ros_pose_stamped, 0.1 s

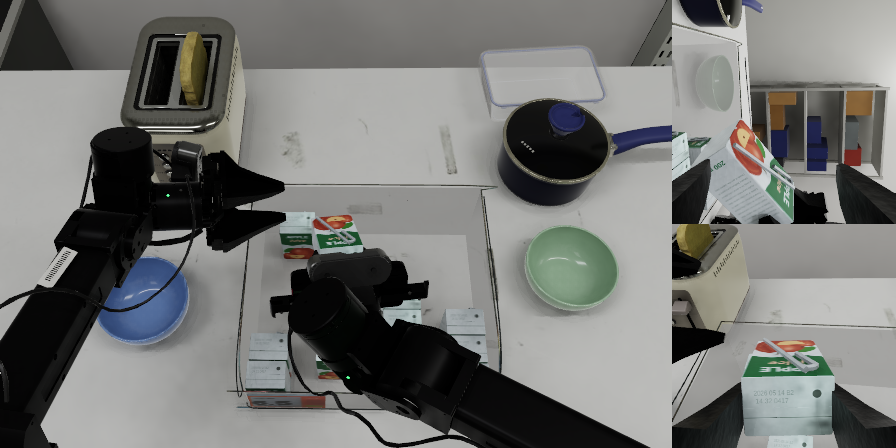R 318 8 228, 89 14 -44, 13 -99 -7, 50. L 382 87 244, 13 -98 -15, -2 -16 99, 70. Camera -24 6 898, 50 1 -87, 0 -100 -1
right_pose: {position: {x: 0.3182, y: 0.0083, z: 0.2276}, orientation: {x: -0.847, y: -0.035, z: -0.527, w: 0.063}}
right_gripper: {position: 0.0498}
left_pose: {position: {x: 0.3822, y: 0.0866, z: 0.2441}, orientation: {x: 0.759, y: 0.034, z: 0.053, w: 0.648}}
left_gripper: {position: 0.0698}

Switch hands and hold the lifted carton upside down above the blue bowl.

right_pose: {position: {x: 0.3325, y: 0.0111, z: 0.2497}, orientation: {x: -0.781, y: -0.019, z: -0.622, w: 0.055}}
right_gripper: {position: 0.0389}
left_pose: {position: {x: 0.3829, y: 0.0838, z: 0.2525}, orientation: {x: 0.740, y: 0.028, z: 0.034, w: 0.671}}
left_gripper: {position: 0.0695}
